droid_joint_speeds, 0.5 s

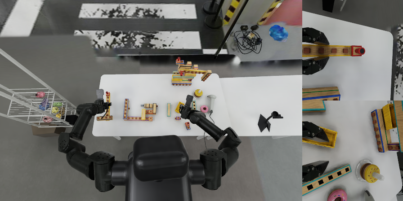R joints -31 -46 57 -93 -96 16 -61, 485 -282 64, 49 -21 -85, -34 -94 4, 50. L joints -33 55 -37 -82 83 51 27, 514 401 98, 45 3 -89, 6 -100 -1, 31. Camera 47 22 1337, 37 0 -93, -2 -100 -1

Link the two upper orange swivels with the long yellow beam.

[-0.25, -0.18, -0.01, 0.22, -0.25, 0.61, 0.34, 0.53, 0.19, -0.16, 0.17, -0.33, 0.19, 0.06, 0.49, 1.00]
